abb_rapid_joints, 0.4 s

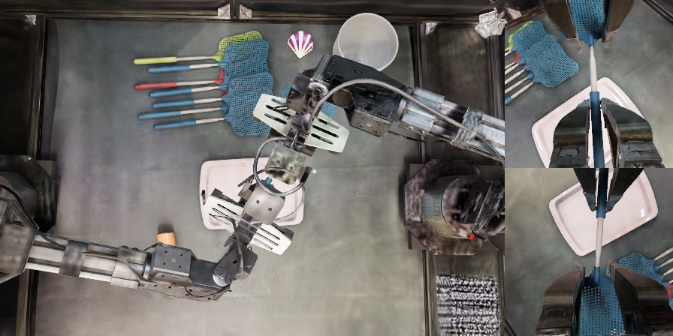R joints -25 7 7 16 78 -93, 104 -98 167, -27 9 -96, 41 91 -3, 26. L joints -13 26 -5 54 64 -97, 34 -59 150, 65 -39 -65, -50 -86 1, 11. Camera 0 -9 854, 10 -4 -99, 1 -100 4
T_ROB_R: MoveAbsJ [-24.7,6.9,6.8,16.5,78.2,-92.9], vmax, fine, tool0;
T_ROB_R: g_MoveTo 25.7;
T_ROB_L: MoveAbsJ [-13.4,25.7,-5.2,54.2,64.5,-96.9], vmax, fine, tool0;
T_ROB_L: g_MoveTo 11.2;

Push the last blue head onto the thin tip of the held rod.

T_ROB_R: MoveAbsJ [-31.1,0.7,5.7,19.4,85.9,-95.5], vmax, fine, tool0;
T_ROB_R: g_MoveTo 26.5;
T_ROB_L: MoveAbsJ [-13.4,25.6,-5.2,54.2,64.5,-96.8], vmax, fine, tool0;
T_ROB_L: g_MoveTo 0.0;
